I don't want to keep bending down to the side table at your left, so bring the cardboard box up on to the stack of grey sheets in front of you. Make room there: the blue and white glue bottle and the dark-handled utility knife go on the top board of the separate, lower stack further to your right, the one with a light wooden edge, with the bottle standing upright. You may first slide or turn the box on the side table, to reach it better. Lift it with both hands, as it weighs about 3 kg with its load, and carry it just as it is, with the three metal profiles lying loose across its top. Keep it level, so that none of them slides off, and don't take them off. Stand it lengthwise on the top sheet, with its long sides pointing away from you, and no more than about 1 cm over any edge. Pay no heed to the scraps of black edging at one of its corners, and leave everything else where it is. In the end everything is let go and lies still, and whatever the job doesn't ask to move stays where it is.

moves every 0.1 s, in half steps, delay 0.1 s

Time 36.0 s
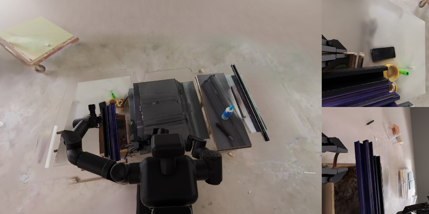C560 R437816337417553480481507598033e563784327 L369828404488587548598503519005e383728311

R501500504 L530512481495506495496
R503500507500498498500e501486518 L528512481495504495496
R503500509e502484523 L526514480495504495496
R504502513 L524514482495504495496
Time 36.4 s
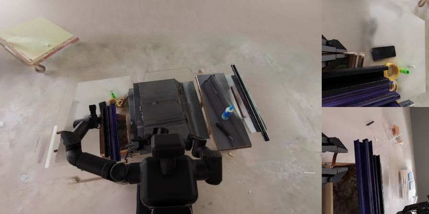C560 R437816338418553479480507598033e564783329 L371828403489587548598502519004e382728310

R503502509500498498500 L521512483495504495496
R501502504 L516510489495502495496
L509506494496500497496
L505504497
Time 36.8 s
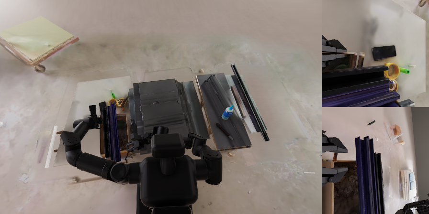C560 R437816339418554479480507598033e564782330 L371828403489587548598502519004e382728310

L502500498496500497496
L502500498496500499514
Re502492511 L504502499498500500507
Re503492509 L504500501
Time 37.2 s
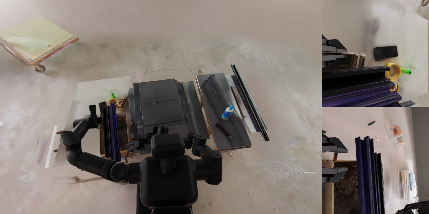C560 R437816338418554479480507598033e564781330 L371829402489588546598502520009e382728310

L504498503
R502502500 L504500503
R502502500
hold
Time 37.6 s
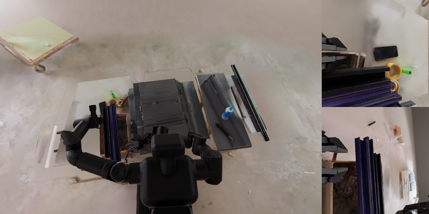C560 R437816338419554479479507598033e564781331 L371829402489588546598502520011e382728310

hold
hold
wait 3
R492510499500500500494
R484518497500500500494
